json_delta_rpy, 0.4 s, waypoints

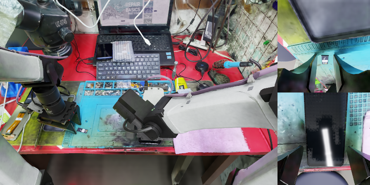R 226 -37 21, 62 -6 -78, -7 -100 1, 86. L 247 220 14, -1 0 -100, 97 -26 -1, 32. Camera -80 2 558, 67 -1 -75, -1 -100 0

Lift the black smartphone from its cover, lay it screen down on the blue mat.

{"right": {"position": {"x": -3.9, "y": -1.7, "z": -1.0}, "rotation": {"roll": -0.3, "pitch": 0.2, "yaw": 0.0}, "grip": 1.00}, "left": {"position": {"x": -0.6, "y": -2.9, "z": 16.1}, "rotation": {"roll": 0.0, "pitch": 0.3, "yaw": -0.6}, "grip": 0.42}}
